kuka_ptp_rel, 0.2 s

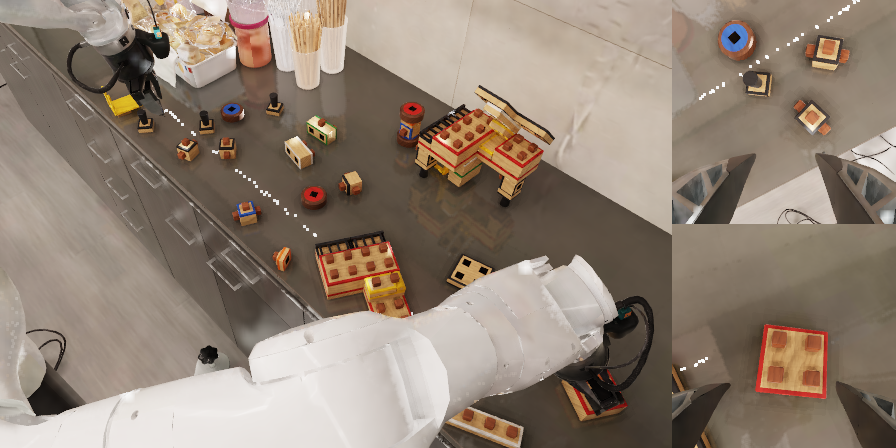R joints 27 -56 -74 -57 164 32 -20, 608 -465 75, 40 -25 -88, -43 -90 6, 74. L joints -66 -46 92 -94 -100 41 -25, 450 409 130, 26 1 -97, -46 -88 -13, 43. Camera 133 -458 807, 42 46 -78, 74 -67 0

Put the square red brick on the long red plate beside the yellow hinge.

R: PTP_REL {A1 -1.42, A2 2.26, A3 3.74, A4 0.53, A5 -1.33, A6 -0.99, A7 -1.65}
R: GRIP(74.5)
L: GRIP(43.7)
